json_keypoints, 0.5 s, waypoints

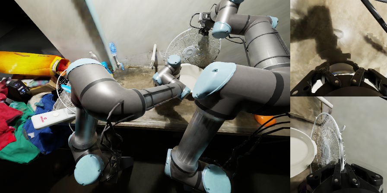R 873 -330 377, 61 5 -79, 79 0 62, 9. L 590 -181 85, 14 -21 -97, 84 55 0, 87. Camera 71 -1 772, 51 8 -86, 7 -100 -5
{"right": {"points": [798.9, -335.5, 471.3, 861.1, -330.0, 367.8, 884.2, -330.0, 385.8]}, "left": {"points": [573.2, -155.2, 201.1, 634.6, -151.7, 84.9, 544.7, -210.1, 85.1]}}

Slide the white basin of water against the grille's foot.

{"right": {"points": [797.9, -335.6, 470.3, 853.6, -330.0, 361.5, 891.1, -330.0, 391.2]}, "left": {"points": [573.1, -155.3, 201.1, 634.6, -151.8, 85.0, 544.6, -210.3, 85.2]}}
